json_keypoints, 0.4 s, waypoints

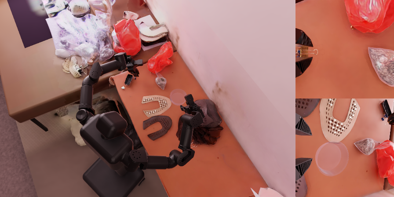R 596 -202 206, 26 59 -77, 94 -33 7, 43. L 623 332 64, 23 -27 -93, -80 -59 -3, 19. Camera -132 -471 1754, 34 30 -89, 66 -75 0
{"right": {"points": [564.2, -272.7, 297.6, 566.1, -191.9, 203.4, 625.4, -212.6, 207.9]}, "left": {"points": [595.5, 364.7, 176.3, 607.5, 320.8, 63.6, 638.7, 343.9, 64.6]}}

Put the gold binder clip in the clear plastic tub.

{"right": {"points": [564.2, -272.5, 297.6, 565.7, -191.6, 203.3, 626.0, -212.7, 208.0]}, "left": {"points": [600.1, 244.2, 171.4, 627.2, 189.6, 67.6, 644.9, 198.7, 69.3]}}
